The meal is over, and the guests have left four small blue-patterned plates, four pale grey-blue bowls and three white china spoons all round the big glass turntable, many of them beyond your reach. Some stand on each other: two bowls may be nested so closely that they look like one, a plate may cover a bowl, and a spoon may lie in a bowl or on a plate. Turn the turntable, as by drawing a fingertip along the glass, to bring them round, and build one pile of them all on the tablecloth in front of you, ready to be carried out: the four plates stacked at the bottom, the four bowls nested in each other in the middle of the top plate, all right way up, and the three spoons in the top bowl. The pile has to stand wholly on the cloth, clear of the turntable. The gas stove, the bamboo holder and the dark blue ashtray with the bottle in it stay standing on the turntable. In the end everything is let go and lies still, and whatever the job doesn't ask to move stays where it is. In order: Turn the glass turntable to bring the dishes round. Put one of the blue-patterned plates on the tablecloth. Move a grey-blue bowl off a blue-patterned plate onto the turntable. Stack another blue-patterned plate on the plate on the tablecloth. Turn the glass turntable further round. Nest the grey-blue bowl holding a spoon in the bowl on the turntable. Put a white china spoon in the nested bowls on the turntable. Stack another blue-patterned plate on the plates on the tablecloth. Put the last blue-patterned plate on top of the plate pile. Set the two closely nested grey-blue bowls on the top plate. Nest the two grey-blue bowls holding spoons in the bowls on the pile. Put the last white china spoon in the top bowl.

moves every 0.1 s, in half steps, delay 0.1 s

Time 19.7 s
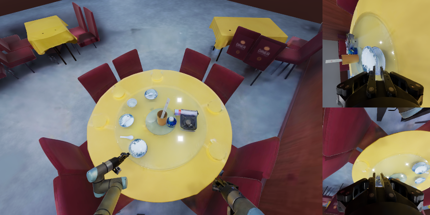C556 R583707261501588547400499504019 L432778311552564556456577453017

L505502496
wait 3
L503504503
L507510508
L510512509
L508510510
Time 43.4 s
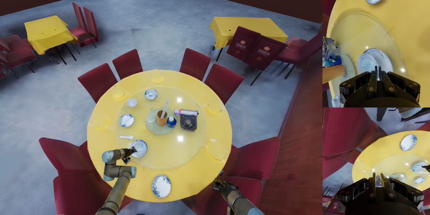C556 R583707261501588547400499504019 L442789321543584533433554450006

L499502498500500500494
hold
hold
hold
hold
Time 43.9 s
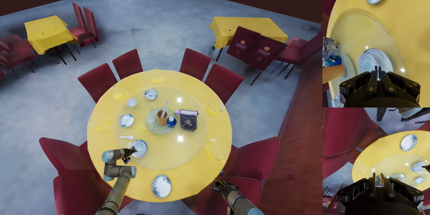C556 R583707261501588547400499504019 L442789321543584533433554450006

hold
L499490498
L499478498
L499454498
L499438503
L499428503
L499428503
L479422490
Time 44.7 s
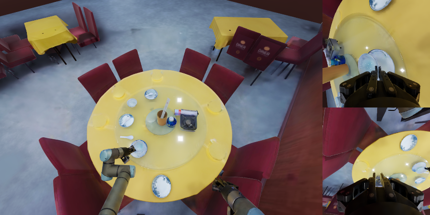C556 R583707261501588547400499504019 L442779321543584532433554449005

L461414480
L466442483
L487470494
L501496502
hold
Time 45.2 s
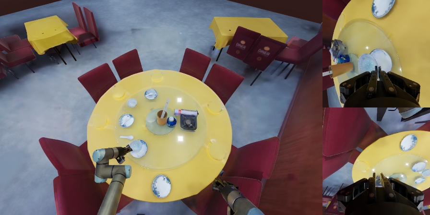C556 R583707261501588547400499504019 L437767318543584533433554449005

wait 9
L489508498500496500495
L454528489502486499495
L407556472501470497495
L365580451501456497495
L342590428501448497495
L337590409503444497495
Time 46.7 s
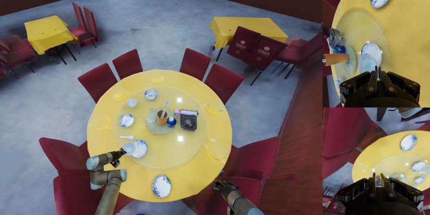C556 R583707261501588547400499504019 L416778311535583544447556436005

L348582394505444496495
L372568394505448496495
L404552405503460497495
L441532437501474497495
L476516468499488498495
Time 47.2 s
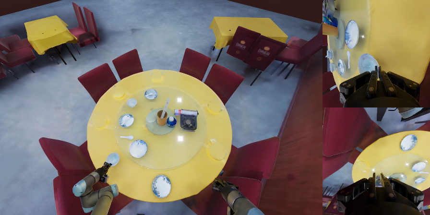C556 R583707261501588547400499504019 L389791290519580557474560424005

L495506491
L499504498
L499504498
L499504498
L501504497
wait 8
L500504500
L500508500
L500512500
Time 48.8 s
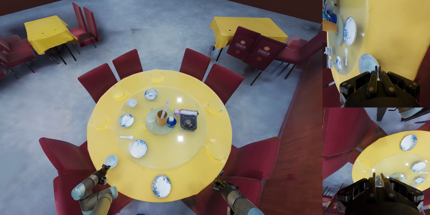C556 R583707261501588547400499504019 L388793289519580557476560423005

L500510500
L500510500
L500508500
L500508500
L500506500
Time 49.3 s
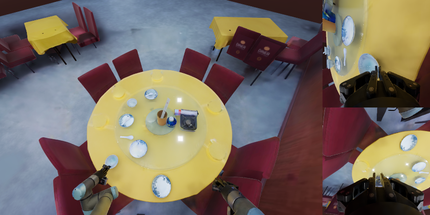C556 R583707261501588547400499504019 L388795289519580557476560423005

L500506500
L500506500
L500506500
L500506500
L500506500
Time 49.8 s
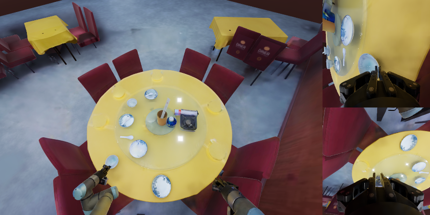C556 R583707261501588547400499504019 L388796289519580557476560423005

L500506500
L499506498
L499506498
L500506500
L500504500
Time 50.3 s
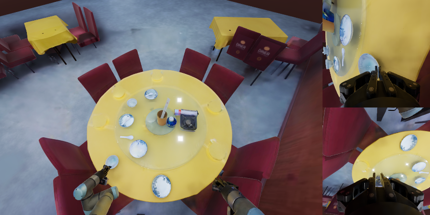C556 R583707261501588547400499504019 L388798289519580557476560423005

hold
hold
hold
hold
L500502500500500500514
L500500500500500500513
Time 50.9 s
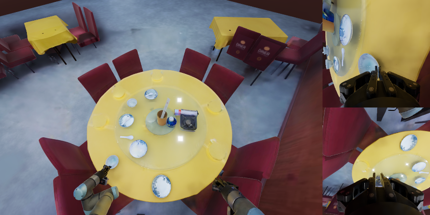C556 R583707261501588547400499504019 L388798289518580557475560424005

L499498498500500500513
L499494496
L495472485
L491452476
L484418455
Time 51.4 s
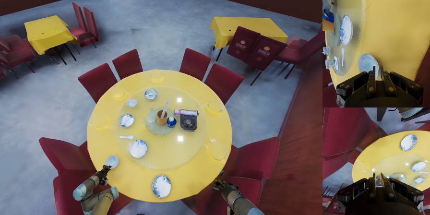C556 R583707261501588547400499504019 L388796287519580556476559423018

L480404439
L476390430
L476390430
L484428457
L491466482
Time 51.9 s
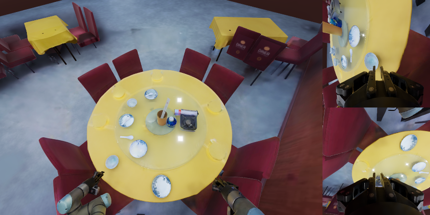C556 R583707261501588547400499504019 L384775274519580556476559423018

hold
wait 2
L508500516502506499500
L534508553506518498500
L572520604511536494500
L612536642516550490500
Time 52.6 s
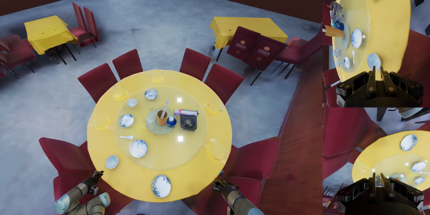C556 R583707261501588547400499504019 L388774281525578557469562428018

L642550655519560487500
L662564645519562487500
L661568620518558485500
L639562588515548488500
L595544550509532490500
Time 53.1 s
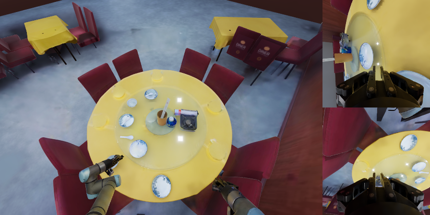C556 R583707261501588547400499504019 L418785309555567550451574454018

L544520522505514496500
L512506504
hold
hold
hold
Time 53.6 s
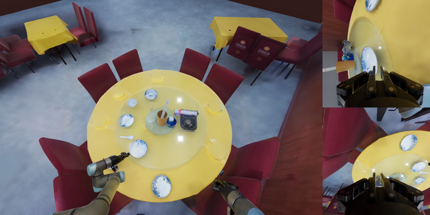C556 R583707261501588547400499504019 L427789314561564546449577462018

hold
L507506502
L512508504
L517510505498500501500
L514510503
L511508502
L510508503
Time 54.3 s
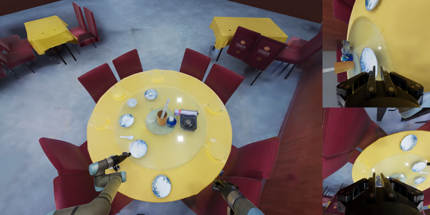C556 R583707261501588547400499504019 L430791314561565546449576461018

L508508504
L508508505
L507506506
L507504506
L504506505
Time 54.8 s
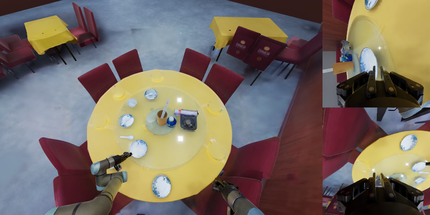C556 R583707261501588547400499504019 L432793315561565546449576461018

L504506505
L504504505
L504502505
L503502503
L503502503
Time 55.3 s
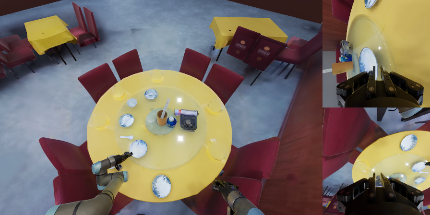C556 R583707261501588547400499504019 L433794316561565546449576461018

L503502503
L504504505
L504504505
L504504505
L503502503
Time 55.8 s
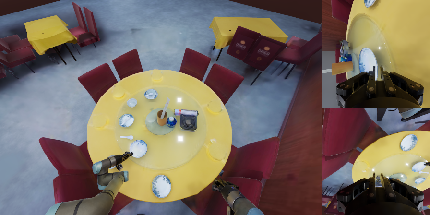C556 R583707261501588547400499504019 L433795316561565546449576461018

L503502503
L503502503
L501502504
hold
hold
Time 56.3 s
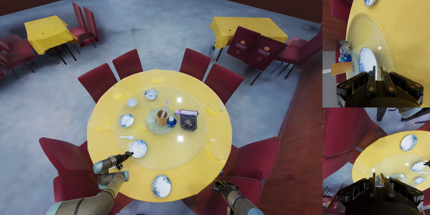C556 R583707261501588547400499504019 L434796317561565546449576461018

hold
hold
L500500500500500500482
L500500500500500500482
L500500500500500500482
L500500500499500503493
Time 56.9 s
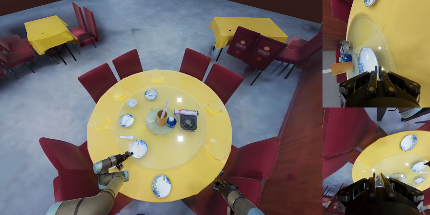C556 R583707261501588547400499504019 L434795317561564546449577461007

L500500500499500503493
L500500500500500500493
hold
hold
hold
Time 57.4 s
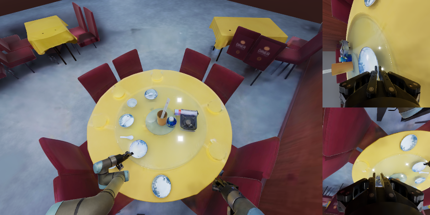C556 R583707261501588547400499504019 L434795317561564546449576461006

hold
L497490499
L497478499
L498444501
L500418500
L501432502
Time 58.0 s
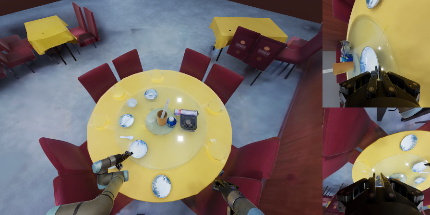C556 R583707261501588547400499504019 L434788317561565545449576460005

L500468500
hold
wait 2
L516500492501506502495
L557508464499522504495
L614516420498544505495
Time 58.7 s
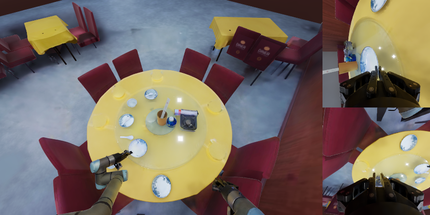C556 R583707261501588547400499504019 L436784316562565544447576462005

L656524375498562505495
L675526338497574503495
L670526312499580503495
L647522303499580498495
L616518315501572496495
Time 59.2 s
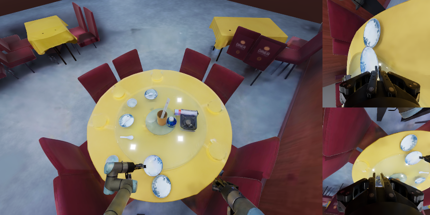C556 R583707261501588547400499504019 L470789284573568508433574492005

L582512346500556494495
L548506397501536496495
L521502452499516498495
L504500488
hold
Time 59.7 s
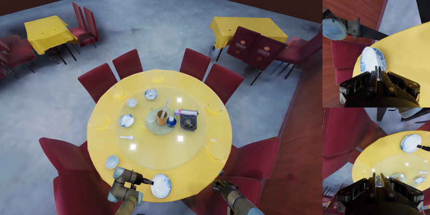C556 R583707261501588547400499504019 L484791259574565483436576515005

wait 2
L500506500
L500512500
L500516500
L501514497
L501512497
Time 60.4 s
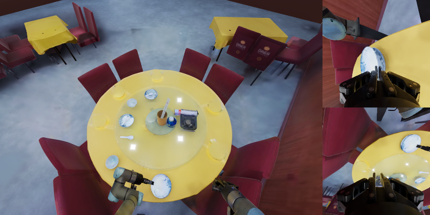C556 R583707261501588547400499504019 L484793259574565483436576515005

L501512497
L500512500
L500510500
L499510498
L500508500
